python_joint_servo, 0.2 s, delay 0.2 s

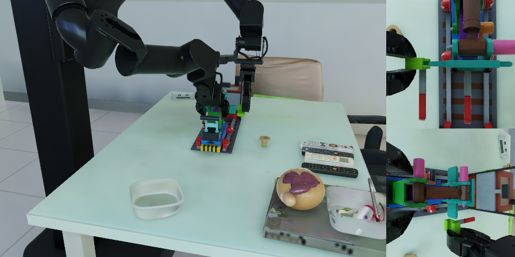R joints -47 -33 76 -96 -24 29 36, 377 71 132, -3 69 -72, 100 5 1, 59. L joints -93 26 -131 -66 -22 -39 -37, 473 196 119, -1 0 -100, -5 100 0, 18. Camera 648 -1114 556, -26 89 -37, 96 28 0
right.servo_j([-0.827, -0.568, 1.325, -1.673, -0.422, 0.511, 0.624])
right.gripper.move(0.059)
left.servo_j([-1.620, 0.460, -2.288, -1.145, -0.382, -0.680, -0.645])
left.gripper.move(0.018)

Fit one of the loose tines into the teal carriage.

right.servo_j([-0.819, -0.538, 1.333, -1.635, -0.411, 0.497, 0.617])
right.gripper.move(0.060)
left.gripper.move(0.000)
